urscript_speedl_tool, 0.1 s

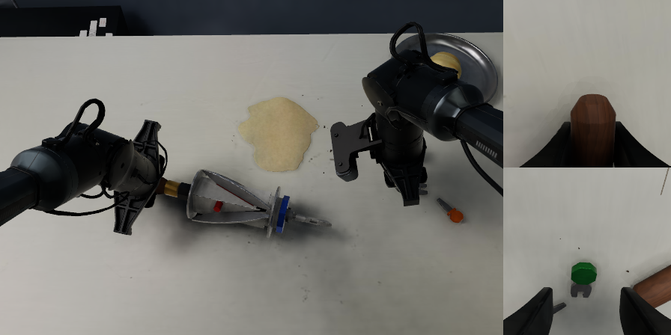R 229 580 323, 31 95 4, -1 -4 100, 46. L -158 604 313, 5 94 32, 23 -33 92, 28. Camera 640, 0 87 49, 100 0 0

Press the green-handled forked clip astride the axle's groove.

speedl(in_tool([0.003, -0.004, 0.002, 0.03, 0.00, 0.01]), a=5) # right
rq_move(138) # right
speedl(in_tool([0.000, 0.000, 0.000, 0.00, 0.00, 0.00]), a=5) # left
rq_move(254) # left
